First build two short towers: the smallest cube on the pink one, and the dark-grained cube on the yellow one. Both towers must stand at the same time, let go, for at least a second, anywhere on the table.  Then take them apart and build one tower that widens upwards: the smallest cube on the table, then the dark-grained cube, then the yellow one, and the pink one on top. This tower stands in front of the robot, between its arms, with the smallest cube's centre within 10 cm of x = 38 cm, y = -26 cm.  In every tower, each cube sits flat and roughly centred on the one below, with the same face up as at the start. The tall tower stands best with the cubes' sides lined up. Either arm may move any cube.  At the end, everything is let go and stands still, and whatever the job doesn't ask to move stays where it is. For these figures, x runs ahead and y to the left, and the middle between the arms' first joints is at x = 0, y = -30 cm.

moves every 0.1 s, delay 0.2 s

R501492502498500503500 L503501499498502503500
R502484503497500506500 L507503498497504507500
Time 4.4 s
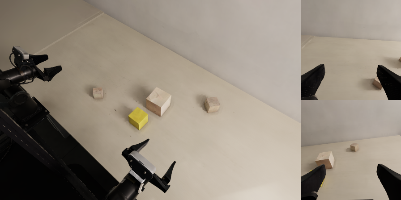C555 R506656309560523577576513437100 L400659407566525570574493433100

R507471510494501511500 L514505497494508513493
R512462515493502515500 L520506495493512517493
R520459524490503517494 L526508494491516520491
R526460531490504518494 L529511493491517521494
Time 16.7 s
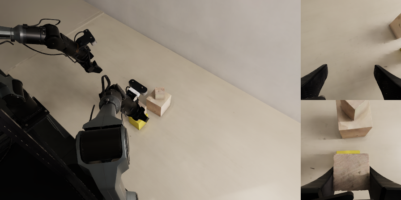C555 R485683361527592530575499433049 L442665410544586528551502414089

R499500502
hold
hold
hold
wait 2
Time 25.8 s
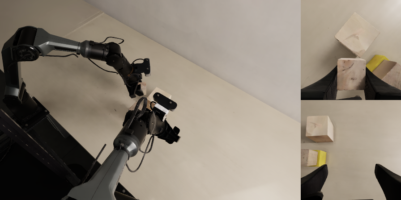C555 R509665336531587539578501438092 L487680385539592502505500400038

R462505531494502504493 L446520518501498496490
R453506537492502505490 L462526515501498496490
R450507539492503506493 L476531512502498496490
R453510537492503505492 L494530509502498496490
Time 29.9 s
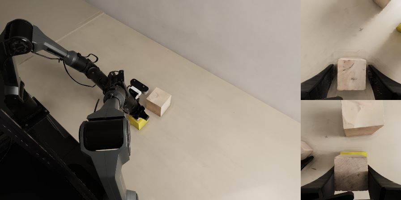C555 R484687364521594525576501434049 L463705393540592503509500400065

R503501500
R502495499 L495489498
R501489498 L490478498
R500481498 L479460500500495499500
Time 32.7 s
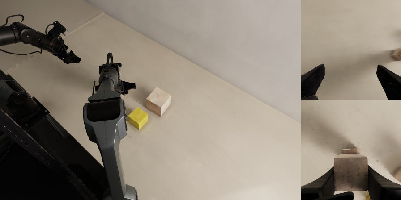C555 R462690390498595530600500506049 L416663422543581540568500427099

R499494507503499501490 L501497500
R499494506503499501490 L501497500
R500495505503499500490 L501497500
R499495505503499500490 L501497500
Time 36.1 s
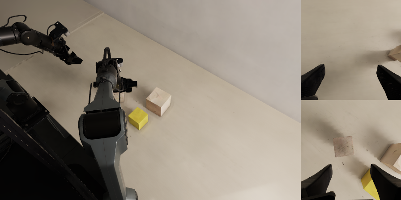C555 R467674380502594534600499496076 L419662418543581539568499426099

R555489442508522497500 L551518450494495505500
R555489442508522497505 L552518449495495505495
R554490441508522497500 L552518449495495505500
R554490441507522497505 L552518448495495505500
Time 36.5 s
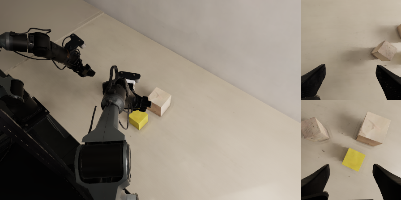C555 R484670359515592537596496471085 L435666403539586534569497428096

R553490440507522497500 L552518448495495505500
R553490440507522496505 L552518448496496506500
R552491439506522496500 L552519448496496506500
R552491438506521496505 L551519447496496506494
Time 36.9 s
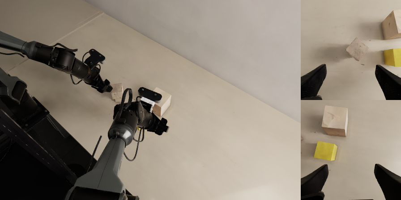C555 R501667340527589538585497447091 L454671386534589530572496431094

R551492437505520496500 L550520446495496506494
R547493439505519496505 L546521450496496506495
R545493443505518496500 L543522454496496506500
R537493455504514496500 L530524469497497506500
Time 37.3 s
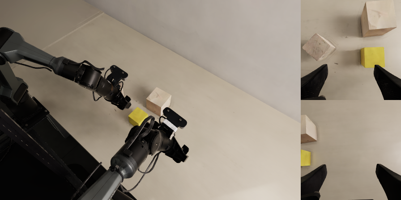C555 R518664319540585534568498426097 L473676368529592527574496433088

R529494465503509497500 L519526482498498505500
R516496481502504497500 L507519492499499504500
R508496491 L502512497
R504497498 L499506499
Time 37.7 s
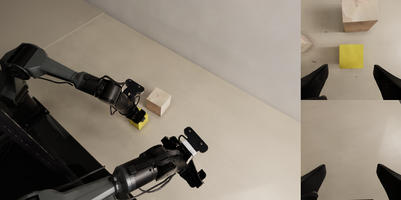C555 R530663304546583530555500416100 L484683359524594525576497435087

R503497499 L498504500
R502497500 L497504500
R502498500 L497505500
R502498500 L497505500
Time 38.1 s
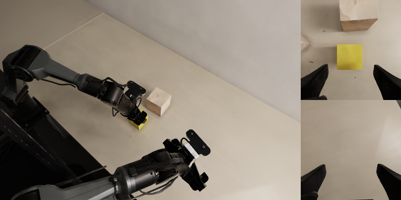C555 R530663303547583531555500416100 L485684358524594524576497435087

R502497500 L497505500
R502498500 L497504500
R502498499 L497505500
R502498500 L497504500
R502498500 L498504500
R502498499 L498504500
R502498499 L501515503
R502498500 L504526506
R502498500 L507535509501499501500
R502498499 L509541512
R502498500 L509536512
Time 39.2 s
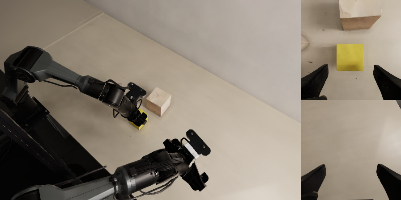C555 R531663303547583531555500416100 L485688358522594524576499435087

R502498500 L508529511
R502498500 L505518508501500499460
R502498499 L503509505501500499460
R502498499 L501505504501500499460
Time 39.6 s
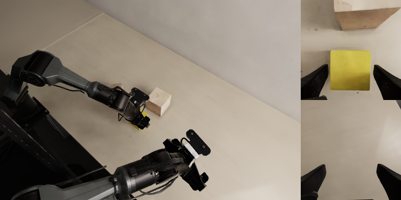C555 R531663303547583531555500416100 L487699361521595525577500436080

R502498499 L501504503500500499460
R501498499 L501504503500500499460
R501498500 L500503503501500500460
L499492502
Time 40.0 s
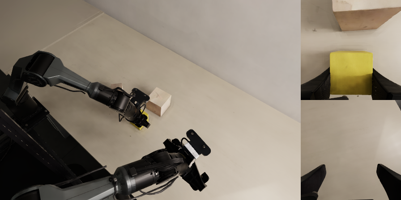C555 R531662303547583531555500416100 L488700362522594525577499436057

L498482501
L495461504501507500490
L493442507501514499490
R497501510500499500500 L485433516501522499490
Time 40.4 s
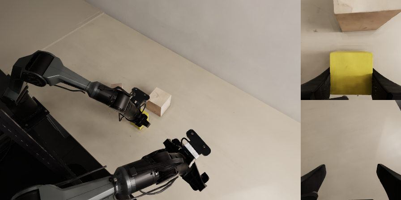C555 R531662303547583531555500416100 L487697362522594525576500436057

R492503520500497500500 L477435524501526499490
R485507537500495501500 L464452537502528501490
R480511549499494502500 L457467545502529501490
R476514559499493503500 L451482551502529501490
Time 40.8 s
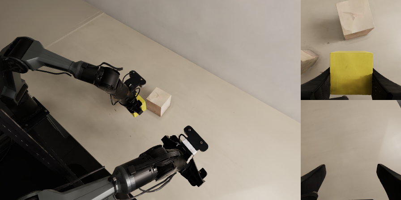C555 R529662307547582533557501418100 L483676366529594519560498420057

R475515564498492502500 L453490552502529499490
R474513568499492502500 L461497545501526498490
R474512570499492501500 L468501538501523498490
R473513570499492502500 L484510524501517498490
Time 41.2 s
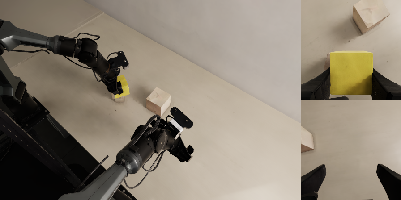C555 R521666326541584536565501424100 L466669383531595511533500406057

R473512570499491501500 L496517514501513498490
R473513569498490501500 L503513506501507497490
R472514569498490501500 L504508502500504498490
R475516565498491501500 L503505501
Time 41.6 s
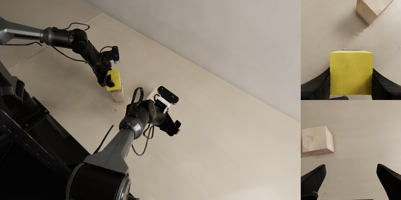C555 R512671349535585538572501431100 L459671391533594505515500401057

R478517560498492501500 L502504502
R487519545498494501500 L502504502
R494520532498496501500 L501503502
R498515516 L502503501
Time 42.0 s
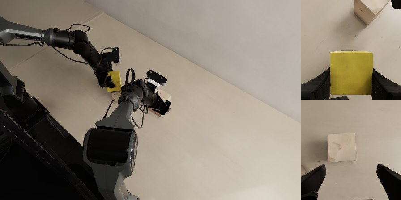C555 R504676370530586540579501439100 L460672391534594504513500401057

R500509507 L502503501
R500504502 L502503501
R500502502 L502503501
R500502502 L502503501
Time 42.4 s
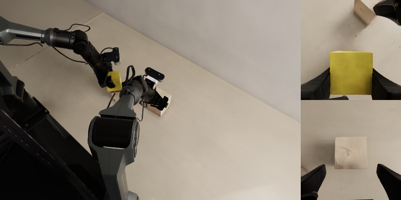C555 R503680376528587540580501441100 L460672391534594504513500401057

R500502501 L502503501
R500502501 L501502501
R500503501 L500502501
R500503501
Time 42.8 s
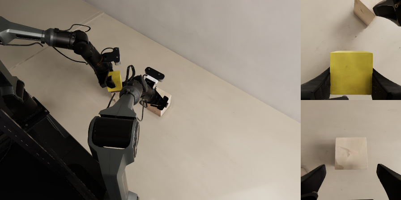C555 R503680376528587541580501441100 L460673391534594504513499401057

R500502501
R500502501
R500503501
R500503501
R501503500
R501503500
R500503501
R504514506 L503504500500500502490
R508524512 L505508501500501504490
R513535517 L505511501500501503490
R517539520 L503510500
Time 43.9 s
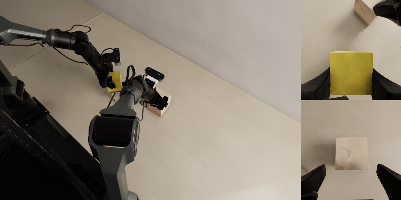C555 R503681377528587540581502441100 L461674392533594504513499401057

R516533518 L501506499
R513526515 L502502499
R509514509500500499460 L501501499501500500530
R506507504500500499460 L500501500501500501530
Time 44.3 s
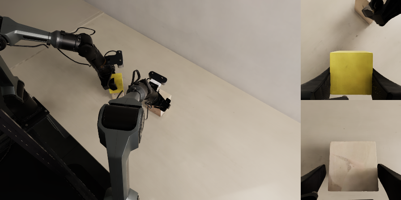C555 R506693382528588540581501441100 L462677392532595503513499401057

R504503501500500499460 L500500500501500501525
R503502501500500499460 L500500500501500501505
R503502501500500499460
R503502501500500499460
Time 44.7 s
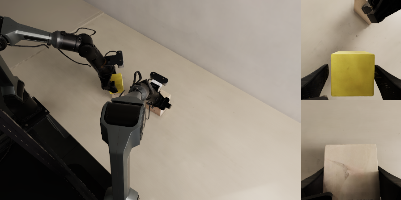C555 R507695384528587540581501441079 L462677392532595503513499401085

R503503501
R502492499 L496488499
R501482498 L492476498
R498461498499495499490 L484460499500497498500
